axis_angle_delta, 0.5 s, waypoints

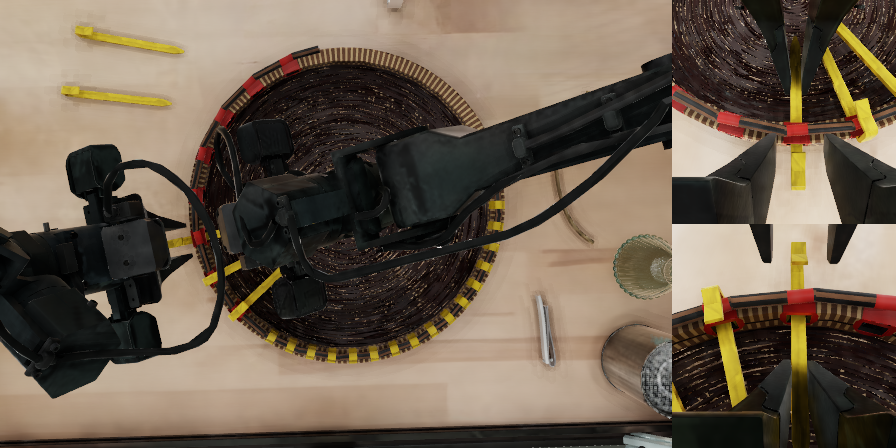R -132 87 41, -13 67 -73, 98 19 0, 7. L -144 145 76, 10 -57 -82, -98 -19 1, 25. Camera -127 -4 701, 0 -1 -100, -2 -100 1

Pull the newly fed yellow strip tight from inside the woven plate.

right position: 0.2 -1.0 0.0; rotation: 0.30 0.92 -0.24 0.4; gripper: 0.0
left position: 0.3 -1.5 -1.4; rotation: 0.18 0.16 0.97 0.7; gripper: 2.6
